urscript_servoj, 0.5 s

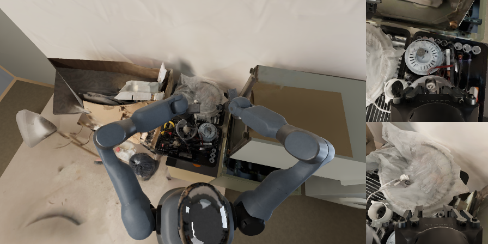R joints -98 -63 50 97 152 -24 13, 610 -214 203, 49 9 -87, 19 -98 0, 40. L joints -57 -69 89 -86 -66 37 50, 492 -44 172, 0 -32 -95, -100 9 -3, 23. Camera 67 55 1201, 40 -2 -92, -4 -100 1
servoj([-1.7109, -1.0913, 0.8735, 1.6983, 2.6442, -0.4276, 0.2347]) # right
rq_move(156) # right
servoj([-0.9916, -1.2032, 1.5617, -1.5003, -1.1467, 0.6446, 0.8683]) # left
rq_move(198) # left

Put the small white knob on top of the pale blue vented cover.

rq_move(155) # right
servoj([-0.9406, -1.3816, 1.6064, -1.4134, -1.2983, 0.6494, 0.7307]) # left
rq_move(255) # left
